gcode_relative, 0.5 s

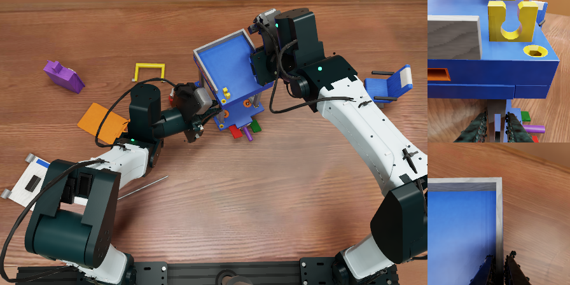R 453 -66 215, 64 31 -71, 43 -90 -1, 5. L 364 29 145, 41 -87 -27, -91 -42 0, 12. Camera 18 46 899, 33 -1 -95, -3 -100 0

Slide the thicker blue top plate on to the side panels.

T1 G91 G1 X3.2 Y1.8 Z-0.2 A0.1 B-0.3 C-0.1 S1.0
T2 G91 G1 X0.3 Y1.1 Z-0.1 A0.0 B0.0 C0.0 S0.5
